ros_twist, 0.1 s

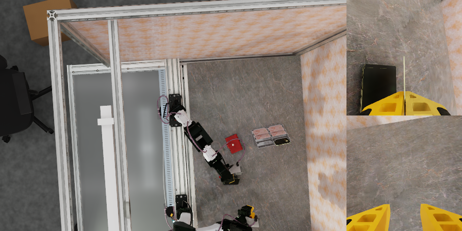R 389 -292 163, 77 27 -58, 15 -96 -24, 31. L 307 -127 67, 57 -63 -53, -5 -67 74, 0. Camera -54 286 2000, 2 -1 -100, 100 -7 2

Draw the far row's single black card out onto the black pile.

right_twist: {linear: {x: 0.001, y: -0.004, z: -0.001}, angular: {x: 0.00, y: 0.00, z: 0.00}}
right_gripper: {position: 0.032}
left_twist: {linear: {x: 0.002, y: 0.006, z: 0.001}, angular: {x: 0.00, y: 0.00, z: 0.00}}
left_gripper: {position: 0.000}
